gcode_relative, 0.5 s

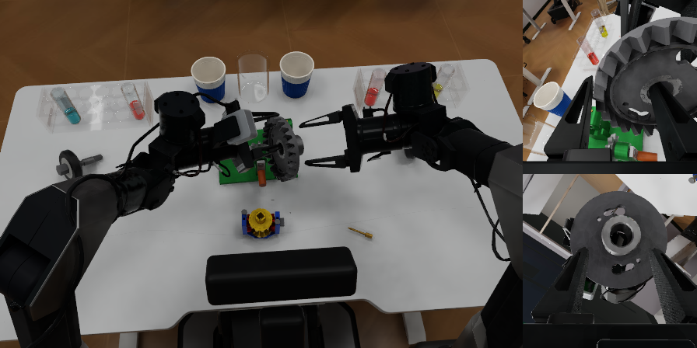R 342 -83 217, 12 94 -33, -79 -11 -61, 55. L 369 -27 219, 30 -93 -22, -91 -21 -37, 47. Camera -31 16 819, 47 -2 -88, -7 -100 -1

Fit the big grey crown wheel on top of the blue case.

T1 G91 G1 X3.4 Y26.2 Z-13.3 A0.0 B0.0 C0.0 S55.8
T2 G91 G1 X0.1 Y0.0 Z-0.4 A0.1 B-0.2 C-0.3 S0.0
